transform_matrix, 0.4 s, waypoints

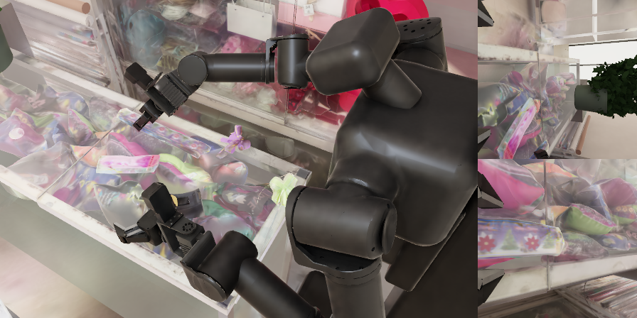R 693 -86 22, 59 0 -81, 0 -100 0, 72. L 465 227 101, 96 -13 -26, -14 -99 0, 107. Camera -37 596 914, 33 -58 -75, -87 -50 0
right matrix: 0.807 0.001 0.591 0.693 -0.002 -1.000 0.005 -0.086 0.591 -0.005 -0.807 0.022; gripper: 0.072
left matrix: 0.259 -0.139 0.956 0.465 -0.036 -0.990 -0.134 0.227 0.965 0.000 -0.261 0.101; gripper: 0.107

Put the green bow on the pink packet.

right matrix: 0.808 0.003 0.589 0.661 0.003 -1.000 0.001 -0.086 0.589 0.001 -0.808 0.090
